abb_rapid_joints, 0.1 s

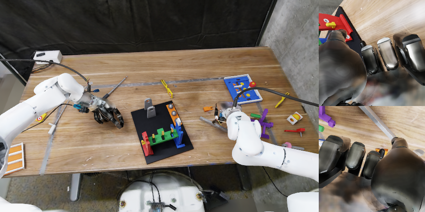R joints -37 -68 -51 -143 -33 -79 27, 467 -258 87, 7 11 -99, -87 50 -1, 27, tips -18 -147 239, -17 -181 239, 3 -143 142, 23 -147 143, 40 -148 124. L joints -6 57 82 -84 -28 13 -56, 462 166 96, -76 -44 -48, 55 -4 -83, 35, tips -45 144 233, -44 188 232, -19 151 138, 1 153 133, 18 163 120. Camera 34 36 875, 55 -5 -83, -10 -100 0
T_ROB_R: MoveAbsJ [-37.0,-68.3,-51.4,-143.2,-33.3,-78.6,26.6], vmax, fine, tool0;
T_ROB_R: g_MoveTo 26.9;
T_ROB_R: Set_thumb [-17.8,-146.9,238.5];
T_ROB_R: Set_index [-16.8,-181.5,239.2];
T_ROB_R: Set_middle [2.8,-143.3,141.7];
T_ROB_R: Set_ring [22.9,-146.8,142.9];
T_ROB_R: Set_little [39.9,-148.3,124.4];
T_ROB_L: MoveAbsJ [-6.5,57.0,82.0,-83.8,-28.1,12.7,-56.5], vmax, fine, tool0;
T_ROB_L: g_MoveTo 35.3;
T_ROB_L: Set_thumb [-44.6,144.2,232.7];
T_ROB_L: Set_index [-44.4,188.3,232.4];
T_ROB_L: Set_middle [-19.3,150.6,138.3];
T_ROB_L: Set_ring [1.2,152.5,133.1];
T_ROB_L: Set_little [17.9,163.5,120.4];

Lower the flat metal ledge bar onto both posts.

T_ROB_R: MoveAbsJ [-42.8,-59.6,-48.4,-135.6,-62.6,-79.2,49.2], vmax, fine, tool0;
T_ROB_R: g_MoveTo 29.3;
T_ROB_R: Set_thumb [-17.7,-147.1,238.5];
T_ROB_R: Set_middle [2.8,-143.4,141.7];
T_ROB_L: MoveAbsJ [-6.4,57.0,82.0,-83.8,-28.1,12.7,-56.3], vmax, fine, tool0;
T_ROB_L: g_MoveTo 37.2;
T_ROB_L: Set_thumb [-44.6,144.3,232.7];
T_ROB_L: Set_index [-44.3,188.1,232.4];
T_ROB_L: Set_middle [-19.3,150.6,138.4];
